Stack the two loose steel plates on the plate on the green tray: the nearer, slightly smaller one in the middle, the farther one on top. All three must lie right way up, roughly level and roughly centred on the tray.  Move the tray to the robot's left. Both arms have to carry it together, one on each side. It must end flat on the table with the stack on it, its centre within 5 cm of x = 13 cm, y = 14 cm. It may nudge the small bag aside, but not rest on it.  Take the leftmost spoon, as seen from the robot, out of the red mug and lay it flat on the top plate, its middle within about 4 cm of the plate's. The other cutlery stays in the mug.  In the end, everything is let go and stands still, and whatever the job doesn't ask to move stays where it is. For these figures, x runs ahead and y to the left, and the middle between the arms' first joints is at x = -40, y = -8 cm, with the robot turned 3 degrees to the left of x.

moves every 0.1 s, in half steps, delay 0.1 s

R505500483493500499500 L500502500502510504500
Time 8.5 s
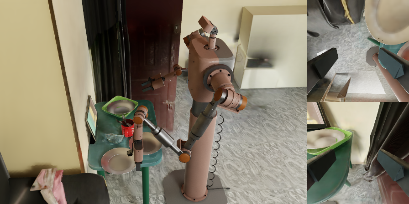C534 R477804743408539490490502600078e625776770 L475797537496600499492501600078e538780535

R509500463486500498500 L497500503503522508500
R520500429476500494492 L499504502505542515492
R528502402464500492492 L499508502509558524492
R532500387457500491492 L503510500509564526493
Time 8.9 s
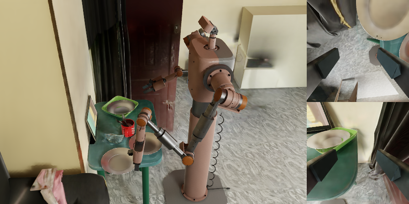C534 R481806731410541484490518598071e628776765 L475799537487599506523497597070e544781529

R535500382457502489493e525496426 L503510500509566526495
R535502382458502487492e523494419 L503510500505564528493
R533500380455502487494 L503508500501564533494
R533500380457502486492 L503510500500562537492
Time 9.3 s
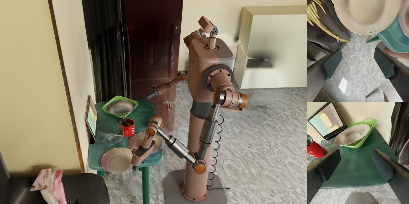C534 R488807707414542472495548588059e632774752 L475801538472594521569505572060e559784518

R533500380458500484494 L503510500500560537494e580508469
R533498380458500484493 L506512500497560537493e578506475
R535500382459500483494 L504510501494558540494
R535500382459502480492 L504510501491554543493
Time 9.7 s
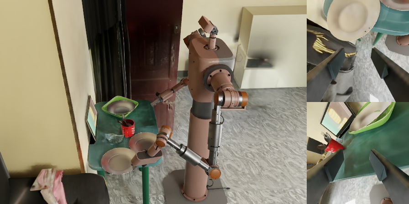C534 R496808683419542459502572570047e635772740 L476803538458584535589531532048e576785511

R533498380459502480493 L504512501489552546494
R533496380462500480492e497496458 L504512501487550548492
R532498382466498481494e492500464 L504512501489548546494
R532496382471496485492 L504514501490544550491
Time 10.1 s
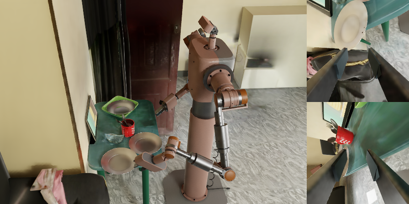C534 R504809659425542448516587548035e635770730 L476805538446570547576564491037e592784509

R533496380472496483493 L504514501491540556492
R528500389475494483494 L503518503496532553492e554510529
R523504398476494485495e473520482 L499522507500526548494e533514535
R509518426484492491500e460540510 L490532515505514534500
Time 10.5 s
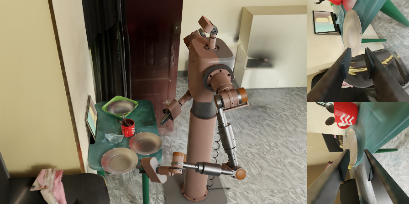C534 R510810637432540438527591530024e632771724 L476809538436549560537587468023e602785511

R500528452491490498500 L484540518511506521500
R494526476494494498500 L484530518511502512500
R493516486497496500500 L485518514509498505500
R494504492e479520518 L491506508
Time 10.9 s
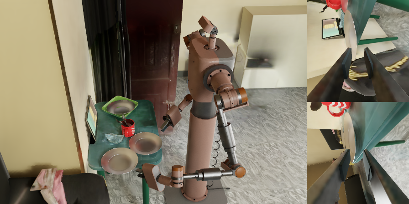C534 R510816631436539434527592529024e626778727 L474816541433539563527592472023e603788517

R497496495e488512511 L495498506
R497494495 L497496503
R497494495 L497496503
R497492497 L499498504
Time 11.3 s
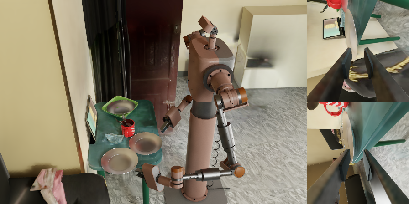C534 R510817630436539433527592528024e624779729 L474816541433538563527592473023e602788518

R497492497 L499498504
R497492495 L497496503
R497492495 L497496503
R498492496 L497498503
R498494496 L497498503
R497494495
R497492495
R498492496
R498492496
R497492495
R497494495
R497496497
R498496499
R500494497
R498494496
R497496497
R498496499
R498496499
R498496496
R498496496
R489496488 L488504514
R480496477 L476506527
R470498468 L468508536
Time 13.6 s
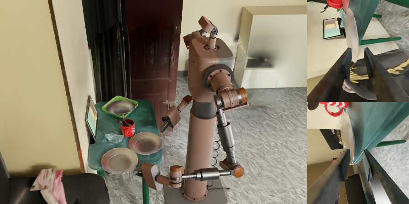C534 R508817629436539434527592528023e622781727 L471816544433538564527593473023e600789519

R464500463e457520473 L464510541
R464500463e455520479 L469508532
R467500465 L476508524
R474500472 L488504514e491496489
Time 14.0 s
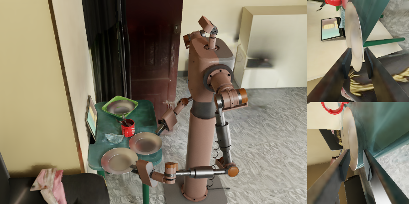C534 R501818622436539434526592528023e615783722 L465818550433538563527593473023e596790521

R480500477 L496500505e500492482
R486500485 L499502502
R491498489e481512507 L496504505
R495496493499500502476e481514513 L497504503500500500476
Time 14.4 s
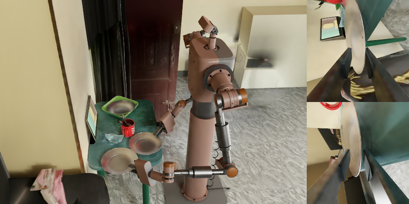C534 R499819619436539434528592527023e612784720 L464819552433538564527593473023e595790520

R497494495500498503476 L499502502500500500477
R497496497 Le501496487
R498496496 Le501494487
R498496496
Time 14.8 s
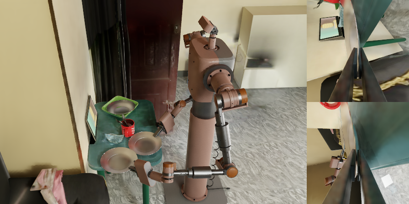C534 R498819618436539433527592528003e610786721 L463820552433538564527593474002e595790519

R500494497
R500494497
R497496497
R497496497
R500496497
R500494497
R498494496
R498496499
R498498499
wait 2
R500496497
R500496497
hold
R500492500 L500494500
R503484500497500503498 L500486500
R523476510495502506498 L500472503503502503498
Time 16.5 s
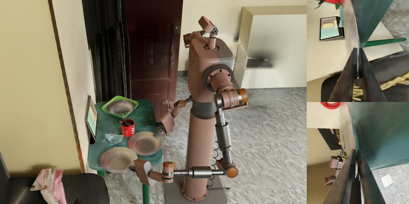C534 R499818618436538433526592527003e611786723 L463818552433538564527593474002e595789518

R542472519492502509498 L500462503505502504498
R561480543489504509498e540500585 L496456507503504503498
R574488568489504509498 L495452512502508501498
R564492591492504512498 L493450517500510503498
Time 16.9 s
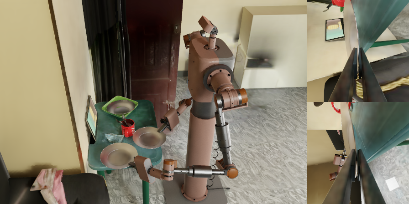C534 R510813627432529433520596520003e617785737 L463810553434535567525594475002e593788516

R549492605492504512498 L490450520499512502498
R529492613494506510498 L490450523500512500498e467486471
R513490615495506506498 L489450522499512502498
R491486617497508503498 L490452523499514502498
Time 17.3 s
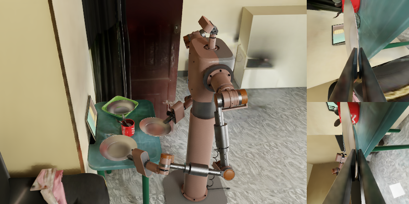C534 R516811650427520435515598514003e621782761 L461799558440535572522594473002e587786511

R476482615500510503498 L489450525500514500498
R455480609500516503498 L489450525500512500498
R439482603500520500498 L490450523499512502498
R421486590501524496498 L489450522499512502498
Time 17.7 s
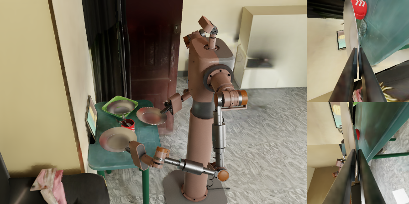C534 R507808673420520443515598512003e623778771 L459789563447535577520594471002e578783507

R407486578500528494498 L489450522499512502498
R398486568499530489498 L490454520502512501498
R395486559502528483498 L491458519502510501498e457490500
R393484558499528480498 L494470513500508500498
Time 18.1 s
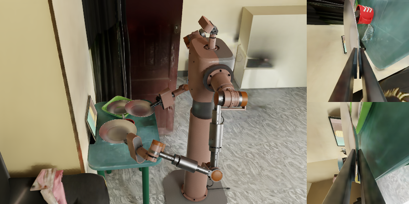C534 R488806686413528459527596509003e624779754 L457780567454535582517594470002e570780504

R393484558499530480498 L493480508
R398484552500528482498 L496490505
R407484546499526483498
R433486534498518487498e433512422
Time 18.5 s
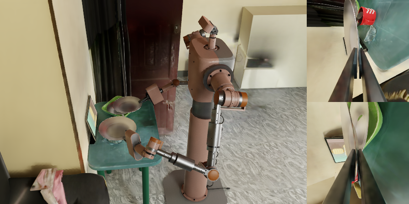C534 R467804697412541476541591504003e617782725 L456777568455535582517594470002e567779504

R456488523498512493498e450516478
R478492510
R493496502
hold
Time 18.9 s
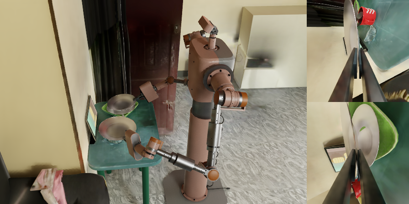C534 R462803700412544481545590502003e609784717 L456777568455535582517594469002e567779504

hold
R497510500
R494522500497500500498
R493536502496502499498e493518542
R492544503497504497498e490520547
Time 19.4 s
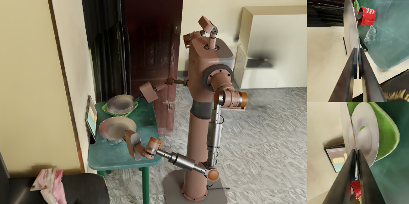C534 R461807700412543481545589497003e609785719 L456777568455535582517594469002e567779504

R494532500 L500500516
R497518497 L498502533
R497504500500500500514e493510529 L497500570
R496494502500500500509e488514535 L496500598498500499498
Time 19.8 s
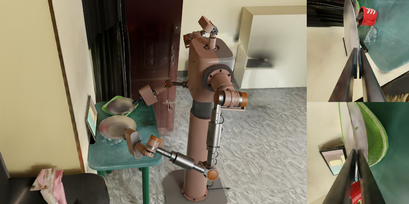C534 R460812700412544481546589496009e606787723 L456778575455535582518594469002e565781508

R496496499506498484506 L498498618
R497498500506498468500 L494498625500502500498
R496492502507500458500e409516452 L496498629500500500498e470532588
R496494502508502451500e377520461 L497498631500498500498e475532601
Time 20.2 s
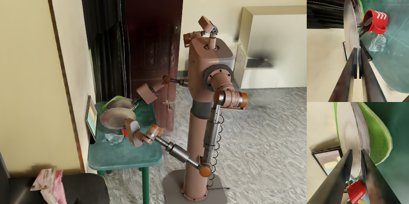C534 R460812700424562483563578501015e595789720 L454778600455537581519593469002e560786521

R496492502509502457500 L499496632500496500498
R497490500506500463500 L500498630500494500498
R506486500503500481500e432512517 L501496632502492501498
R511482502e476518548 L503496630502492501498
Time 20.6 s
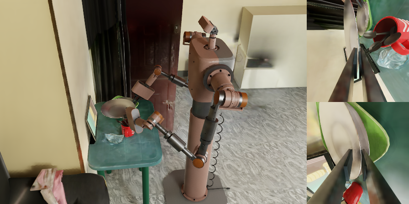C534 R460810700442580487581559503015e577791715 L453778627451537579521593470002e557791541

R524484506 L503502627500494500498e492504578
R530480508 L502510622497494500498e487498560
R529486518501484498500e486518573 L503530609494496500498
R528494532501470496500e469526614 L499544598493498496498
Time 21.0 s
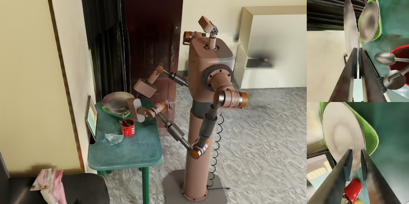C534 R466807700443581483581559508015e575794725 L453781651447538575523592469002e555792557

R532498555505456494505 L500558591491498495498e478490534
R538496563505448494505 L500564585490498494498e470486516
R532496560504454495500 L499566577487500497498
R526498552503460497500e476498591 L497558570490500496498
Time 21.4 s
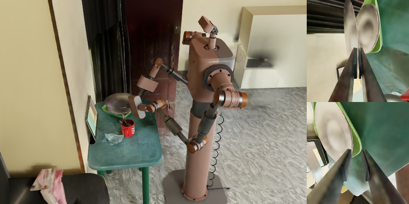C534 R474806712455583468575555537019e570797745 L453795668447546571529589463002e552790566

R504508525501478498500e482498554 L499540552493500496498e469486510
R485516502 L499526534e464486487
R485516490 L498510514
R488512489 L500504503
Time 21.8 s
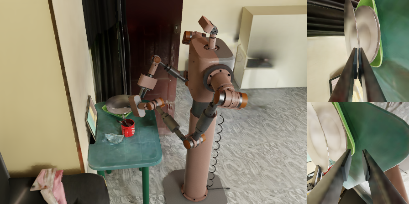C534 R473808714459584464571554545019e567797753 L453801677448549570530587461002e548788569

R492506493 Le488496487
Le486496488
hold
hold
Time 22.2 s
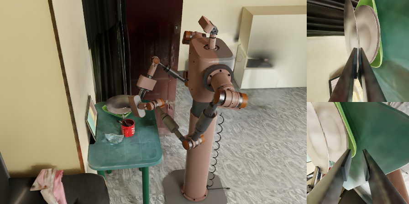C534 R472809714459584464571554545019e566797752 L453800677448549570530587461002e546787567

hold
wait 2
L500512503
L499524507
L501536511
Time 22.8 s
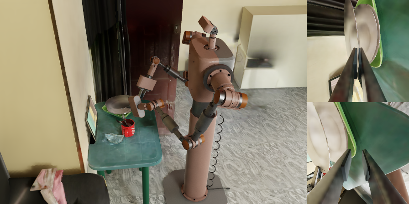C534 R472809714459584464571554545019e566797752 L452802677448549570530587461002e546787567

L501546511e497500492
L502534507e493498486
L502522501
L499506502500500500514
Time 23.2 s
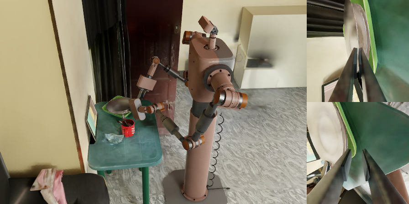C534 R472809714459584464571554545019e566797752 L453808679448548570529588462002e546787567

L497496503500500500509
L499496502487500491506
L499498502475500480500
L499496502466500475500e419442535
